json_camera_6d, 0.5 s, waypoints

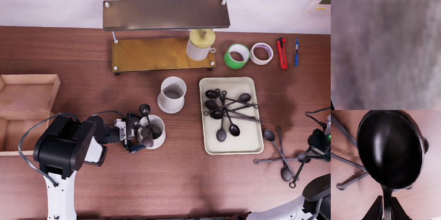R 475 145 779, -17 45 88, 83 54 -11, 10. L -58 79 824, 99 -6 12, 9 96 -28, 84. Camera 864, 5 -29 -96
{"right": {"position": [0.475, 0.145, 0.779], "rotation": [0.524, -0.713, 0.466, 0.835, 0.539, -0.113], "gripper": 0.010}, "left": {"position": [-0.058, 0.079, 0.824], "rotation": [0.098, -0.291, -0.952, 0.088, 0.955, -0.283], "gripper": 0.084}}

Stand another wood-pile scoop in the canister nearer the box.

{"right": {"position": [0.331, 0.114, 0.731], "rotation": [0.163, -0.983, 0.082, 0.953, 0.179, 0.245], "gripper": 0.000}, "left": {"position": [-0.058, 0.079, 0.824], "rotation": [0.098, -0.290, -0.952, 0.088, 0.955, -0.282], "gripper": 0.070}}
